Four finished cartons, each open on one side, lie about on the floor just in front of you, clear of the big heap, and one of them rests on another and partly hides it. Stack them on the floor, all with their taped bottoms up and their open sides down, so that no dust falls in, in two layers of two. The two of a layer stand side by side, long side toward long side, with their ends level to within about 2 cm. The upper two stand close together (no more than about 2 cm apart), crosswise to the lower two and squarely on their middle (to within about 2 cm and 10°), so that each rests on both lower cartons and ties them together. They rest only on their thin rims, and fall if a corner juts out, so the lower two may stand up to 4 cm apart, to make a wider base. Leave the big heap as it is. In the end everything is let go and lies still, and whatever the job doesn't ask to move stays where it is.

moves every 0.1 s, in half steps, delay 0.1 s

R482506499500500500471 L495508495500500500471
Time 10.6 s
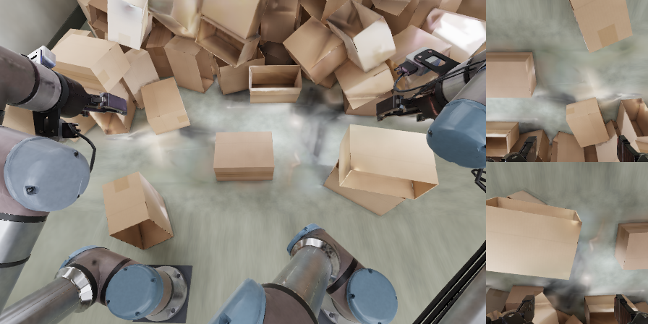C559 R589609344501589545400498506087 L414603350501586552400500501088

R464512498500500500471 L489516492500500500471
R428524495500498500471 L480526484498502498471
R399534495 L475534479
R359546492495488503480 L474538477494510489486
R331556491491480507495 L474540475491516480500
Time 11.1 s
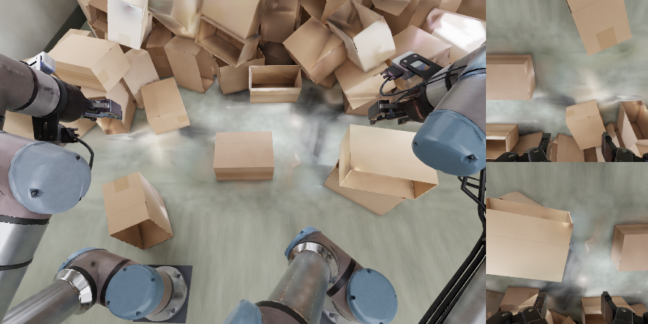C559 R581612344501589545400498506060 L412606348502586551400501502059

R307562487481464513500 L479534478487524471500
R296568485477450516500 L483530483484530465500
R288570483470438521500 L486524485483534460500
R284572481465430524500 L488518486481536458500
R282572480463426526500 L484520485481536456500
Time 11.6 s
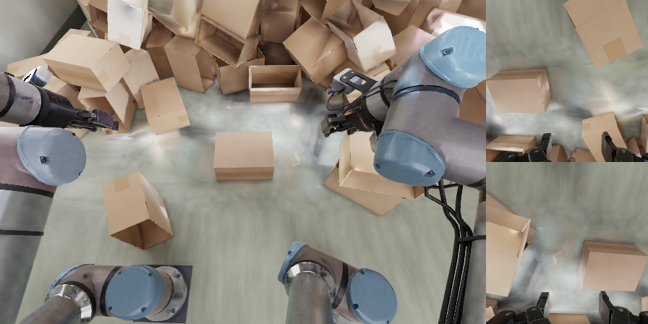C559 R553621343487593535401491486058 L409611345520588543402516514059

R282568480461422528500 L481522482480536454500
R280568480460422530500 L470530476480536452500
R280568480460420530500 L462538473480536452500
R280568480460422530500 L449550465480536452500
R282568482462422530500 L440560459480536452500
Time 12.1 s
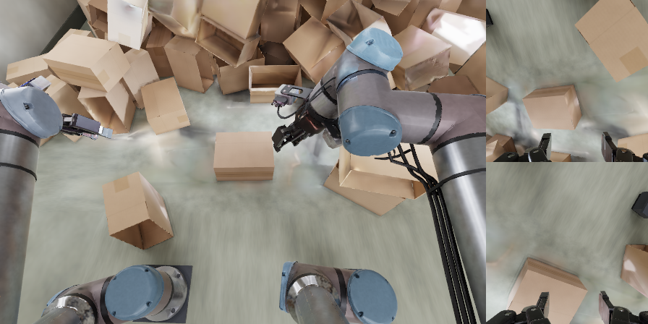C559 R520632340464593506417471453058 L406616341547584526413540529059

R282566482462424530500 L429572451480536452500
R283566485462424530500 L422582446480536452500
R283566486462426530500 L413592438480536452500
R283566488464426530500 L408600433480536452500
R282566490464428530500 L405608429482534452500
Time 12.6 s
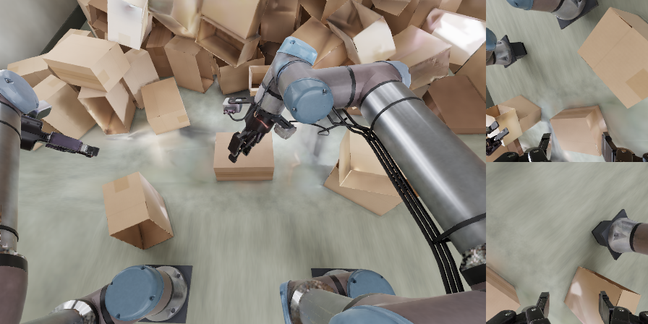C559 R488642338455584471447448433058 L396628334570572505432563538059

R282566490466430531500 L401612426482534454500
R282566492466430531500 L402614424482534454500
R282566492466432531500 L404614424482534454500
R284566493468432531500 L409612427482536454500
R284568491468430531500 L415610428480536454500
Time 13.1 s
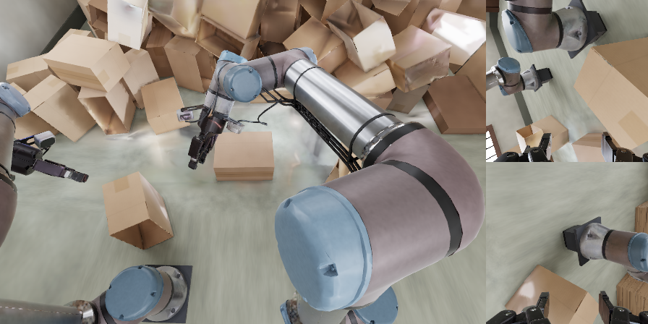C559 R455651337459569440483430431058 L381645323584553484457581540059

R299566489470434531500 L430600437483532460500
R314564486472436530500 L443588445486526465500
R345560479477450524500 L465570457490518476500
R375554474482462519500 L481554468493512483500
R417540477490476512500 L491536480496508489500
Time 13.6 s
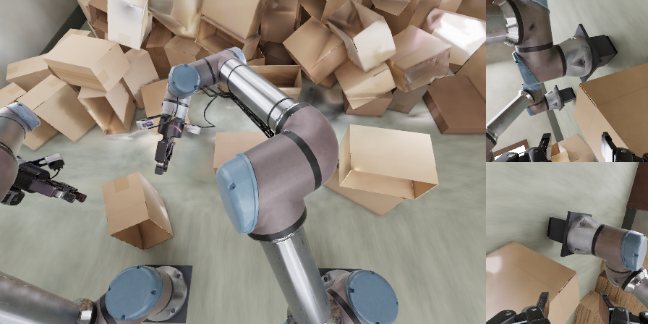C559 R426660336473554420516420442058 L371659314588533467480590538059

R448526483495486507500 L496522487499504494500
R471514491497494504500 L499512492
R487508496 L499506496
R492504499 L498504498
R496502499
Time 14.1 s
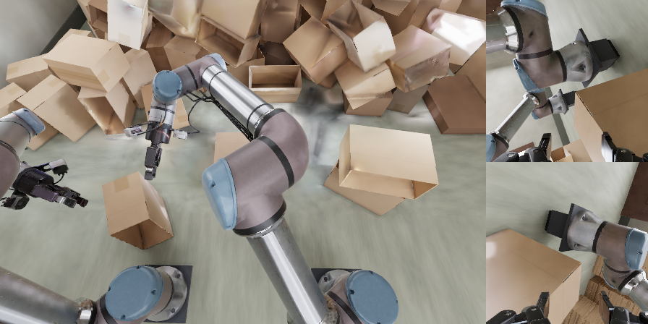C559 R418664333478550416524419446058 L371663312589530465484591537059

hold
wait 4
R500516500 L502516500
R500534500 L504534503
R498566500 L506566503
R496596497 L507594505
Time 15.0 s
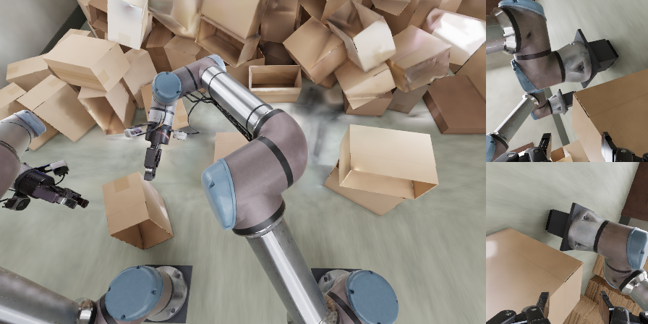C559 R417666333478550416524419446058 L371665312589530465484591538059

R492616497 L509616506
R491628494 L511630506
R489634494 L513636506
R489638492 L515640507
R485640491 L517640509
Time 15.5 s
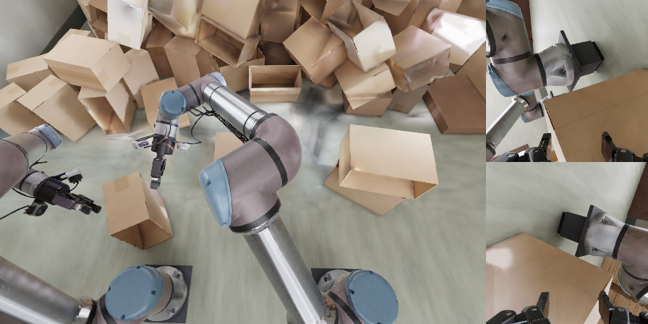C559 R416682333478550416524419446058 L372682313589530465484591538059

R483640491 L519640509
R482628489 L523628510
R480614488 L524616512
R480592488 L524594512
R480574488 L524574512
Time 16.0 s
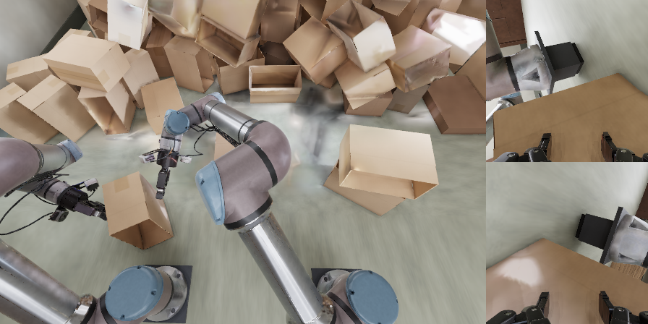C559 R414702332478550416524419446058 L374702314589530465484591538059

R480554488 L523552510
R481538491 L521536510
R485524493 L517522507
R487514496 L513514506
R492508497 L509506506
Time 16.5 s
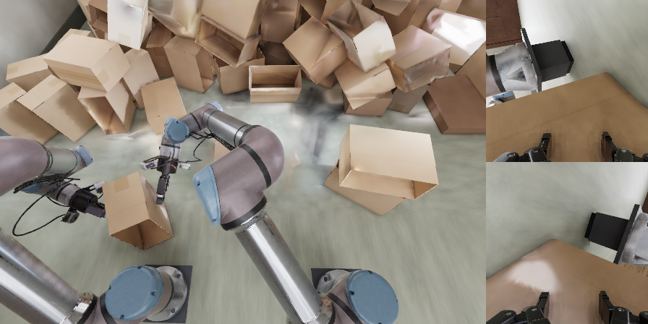C559 R411710330478550416524419446058 L377710315589530465484591538059

R494504497 L506504503
L504502503
hold
hold
hold
hold
hold
hold
L502500500
R498500500
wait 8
R496486501 L502486502
R494472501 L501472504
R488448512505496505500 L496446510505496505500
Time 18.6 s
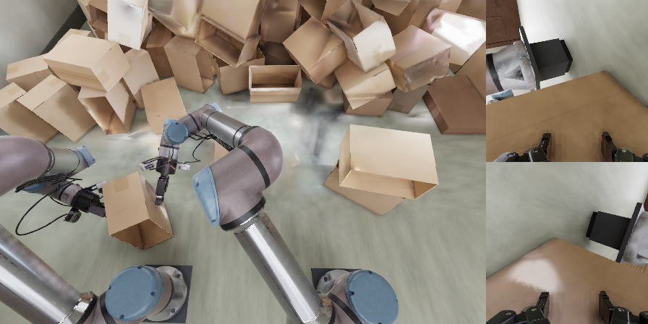C559 R410710330478550416523419446058 L378710316589530465484591538059

R482426521511492508500 L491424517511492506500
R471412536527488519500 L485410526528486515500
R463406546542486528500 L480406531541480521500
R460412552551484535500 L480414533552478529500
R458420556558482543500 L480422535559476535500
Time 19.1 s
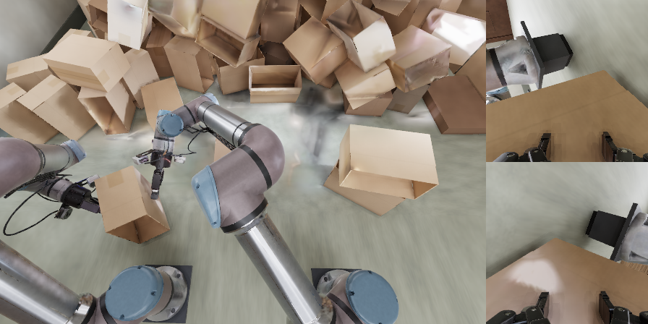C559 R407701334478556420530426440058 L377700319588538472477586545059

R460436552559482547500 L485436530562476539500
R463446546558482551500 L487448526564476542500
R466460541555482554500 L492460521564476542500
R470470533555482558500 L495470517563476544500
R473482526552484560500 L498482514563478544500
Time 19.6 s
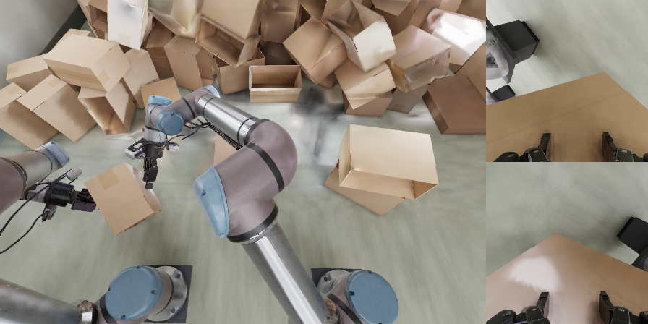C559 R402693342469571437551456426058 L374692323580561499455561565059

R476490522550484562500 L500492510564478542500
R477498514550486564500 L501504506564480542500
R478506510548486565500 L499512504566482540500
R479514506548488565500 L497520504568486540500
R477520504548490565500 L495528505568490538500
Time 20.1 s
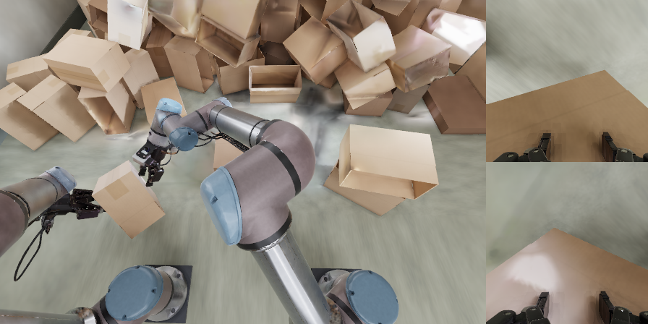C559 R399694346451573453565495424058 L373692324563572529437525573059

R475528504549490565500 L491536507568494540500
R473534501550492564500 L486542508568498540500
R473538501547494559500 L484546509563502537500
R476544500542494552500 L484548509557504534500
R478544498535496543500 L486546508546504528500
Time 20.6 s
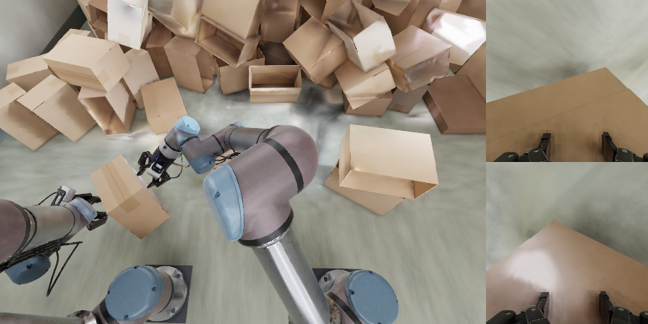C559 R395699348430564469563535430058 L371698326546569556434485573059

R480542497528496535500 L488546508537504523500
R485534495520498526500 L491538505527502517500
R487528494515498519500 L495532503518502511500
R491518494508498512500 L498522502511502506500
R493510493505498507500 L500512502508502503500
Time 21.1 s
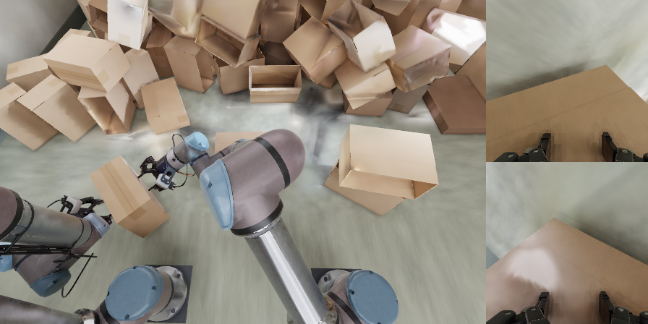C559 R393705349420555477556555438058 L368704327539563568438464569059

R495502493 L502506500
R495500491 L504502501
R495498491 L504500501
R497496491 L504500501
R497496491 L504500501
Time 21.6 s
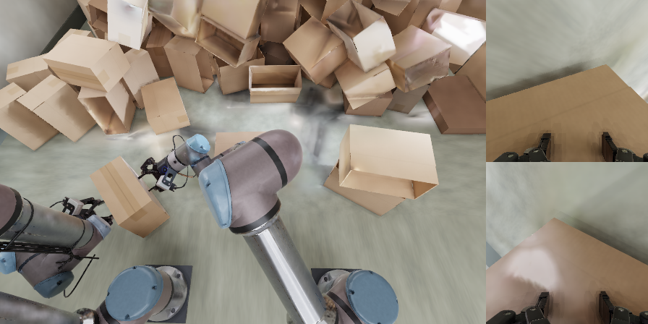C559 R393707349419554478555557439058 L368706327538562569439461569059

R497496491 L504500501
R497496491 L504500501
R495496491 L504500501
R495496491 L504498499
R495496491 L504498499
R497504491 L503506496
R497514491499498504500 L501516494502500502500
R498526489501498506500 L501526494501500504500
R498536489501498508500 L501534494503498507500
R497536491501498508500 L501536494501498506500
R497534491501498506500 L503534496
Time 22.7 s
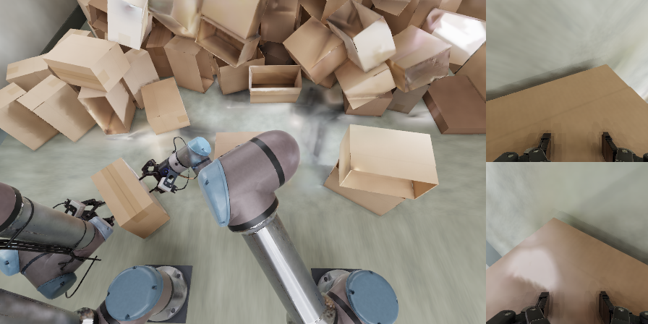C559 R393710349418553477554558439058 L368708326537562569439460568059

R497526493 L503528496
R497518495 L502522498
R499510496 L502514500
R499504496 L502508500
R499500496 L502504500
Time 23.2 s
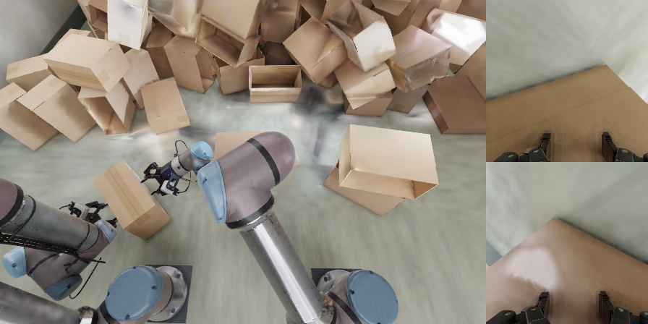C559 R393714348417551477553559440058 L368712326536562570439459568059

R499498496
R499498496
R499498496
R497498495
R497498495
R497498495
R499496496
R499496496
R499496496
R502496500 L496500497
R506496503 L493500493
R516494511 L484498485
R525494519 L477496480
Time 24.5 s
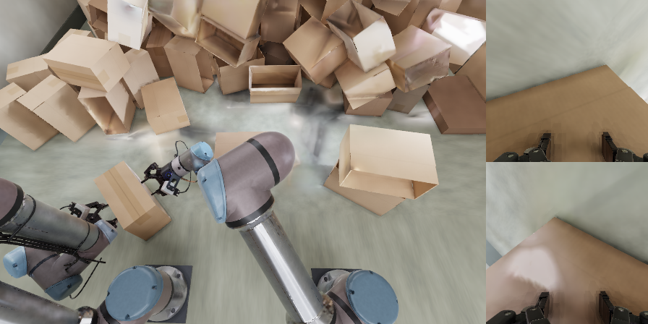C559 R393714348417551477553559440058 L368713326536562569439459568059

R546480526 L471478471
R562464531 L470462462
R590444530502498500500 L476432453495502505500
R615430530504496501500 L483406444491502507500
R643414527510492500500 L506380444483506507500
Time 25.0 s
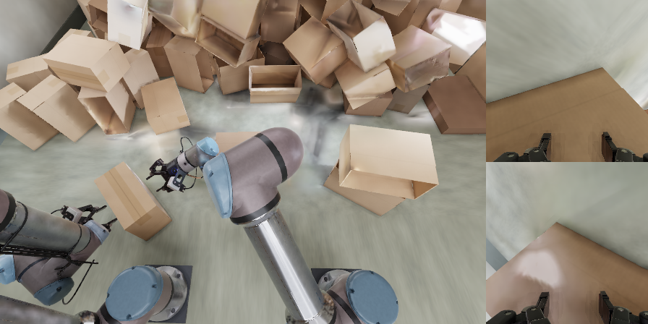C559 R400711352417551477553560440058 L365709321536563569439460569059

R667402523514488500500 L526362444476508508500
R682396518520484501500 L555354455472510507500
R693394511522480502500 L580354463470510507500
R698394504524478502500 L603362477471512505500
R701396499524476504500 L622370487469512503500
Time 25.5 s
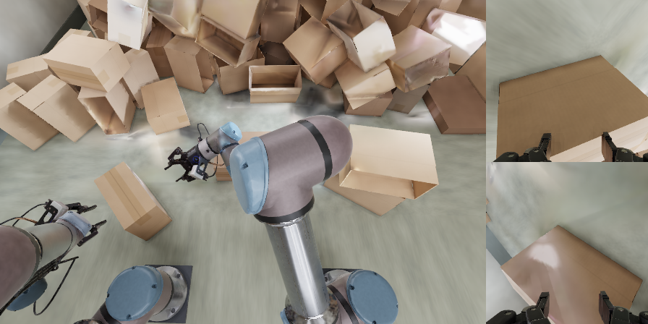C559 R424697356419553475557564449058 L369689314537572559444466576059

R702398493524476504500 L640382500469514503500
R705402489524476504500 L651392508469514501500
R706404485524476504500 L663402518469514501500
R708406484522478504500 L670408524469514501500
R708408482521478506500 L679416531470514499500
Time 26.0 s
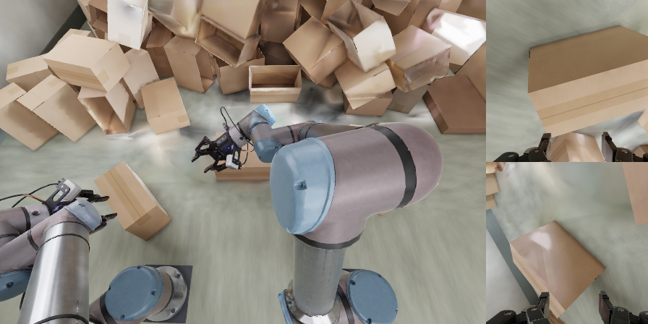C559 R455682356421555472561570464058 L391672315540580544450479584059

R709410480519478505500 L685422536470516499500
R709412480519478505500 L692430542470516499500
R709414478517478505500 L695436544470516499500
R711414480517478505500 L701442549470516497500
R711416478517478507500 L704446552470516497500
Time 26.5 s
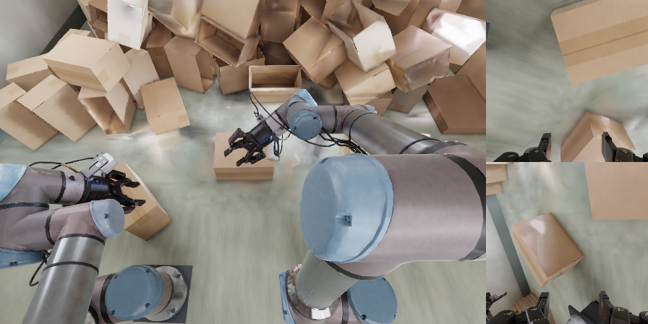C559 R486670354423556469563575479058 L419661321544586526457494590059

R713418478517478507500 L707450557470516497500
R713420478517478507500 L709454559470516497500
R715424479517478509500 L711460561470518497500
R715426479517478509500 L712462563470518497500
R715430479515478509500 L714468566468518494500
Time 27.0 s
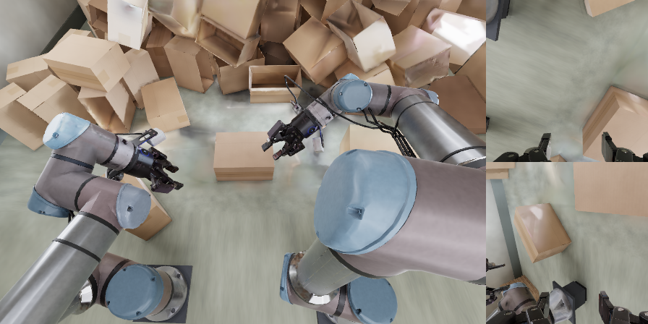C559 R518658351425556465562578493058 L450654330547588508465510593059

R717434477515478509500 L714470566468518494500
R717438479515476509500 L714474568468518494500
R719442479514476511500 L714478568468520494500
R719446479514476511500 L713482570468520494500
R721450480512478510500 L713484570467520494500
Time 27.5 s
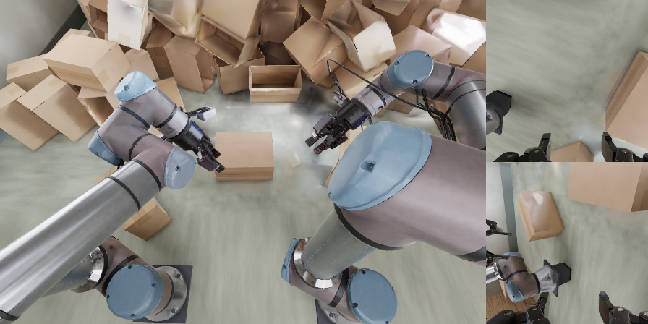C559 R550649349427556460558581506058 L481649340549586489475526593059

R722456482512478512500 L711488571467522494500
R722460482512478512500 L709490571467522494500
R724466484512476514500 L707492571465522494500
R724470484512476514500 L705494570465524494500
R726476485513474517500 L703496570463524493500
